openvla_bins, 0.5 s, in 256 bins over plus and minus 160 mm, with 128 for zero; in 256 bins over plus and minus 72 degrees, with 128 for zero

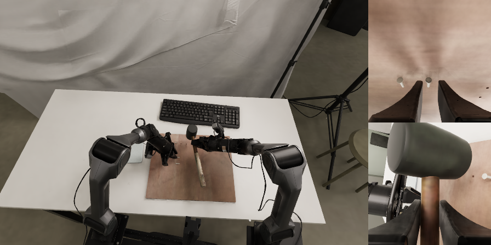R 52 95 950, -85 -1 53, 49 37 79, 19. L -48 155 994, 46 52 72, 5 -82 57, 16. Camera 946, 1 -56 -83

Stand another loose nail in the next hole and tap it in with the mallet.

130 137 136 125 130 127 0 129 129 130 128 128 128 41
